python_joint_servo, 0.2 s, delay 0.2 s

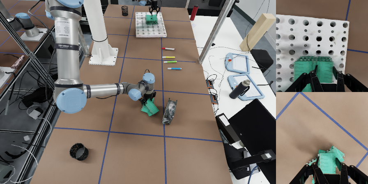R joints 51 -90 91 -56 122 281, 467 -546 25, 4 2 -100, 78 62 5, 65. L joints -71 -89 -82 -126 -135 -131, 510 714 96, 8 -8 -99, 99 11 7, 60. Camera 419 -1140 1004, -3 57 -82, 100 7 1
right.servo_j([0.896, -1.564, 1.586, -0.977, 2.137, 4.899])
right.gripper.move(0.065)
left.servo_j([-1.247, -1.556, -1.432, -2.200, -2.349, -2.287])
left.gripper.move(0.060)

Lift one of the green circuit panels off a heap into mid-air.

right.servo_j([0.895, -1.563, 1.586, -0.977, 2.137, 4.899])
left.gripper.move(0.073)
